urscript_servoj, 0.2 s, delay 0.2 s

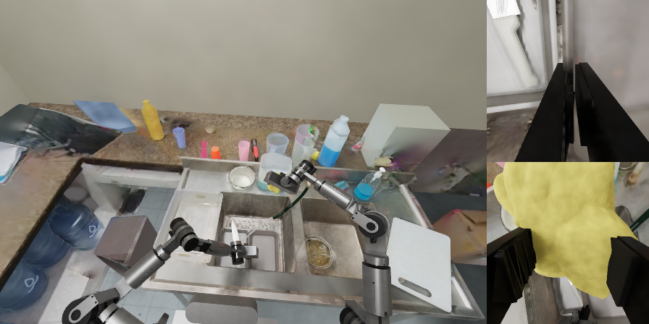R joints 52 67 -40 -58 119 56 72, 607 -166 266, 55 13 -83, -24 -92 -31, 46. L joints -33 107 58 -68 -143 22 -79, 384 -64 -127, 17 -23 -96, 0 -97 23, 4. Camera -64 -42 1123, 69 4 -73, 8 -100 2
servoj([0.9011, 1.1637, -0.7001, -1.0135, 2.0807, 0.9764, 1.2514]) # right
rq_move(91) # right
servoj([-0.5789, 1.8717, 1.0132, -1.1804, -2.4949, 0.3844, -1.3743]) # left
rq_move(242) # left

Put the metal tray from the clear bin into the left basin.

servoj([0.8833, 1.1031, -0.7859, -1.0398, 1.8428, 0.6557, 1.1994]) # right
rq_move(232) # right
servoj([-0.2825, 1.9658, 1.0400, -0.8228, -2.4560, 0.4557, -1.3157]) # left
rq_move(255) # left
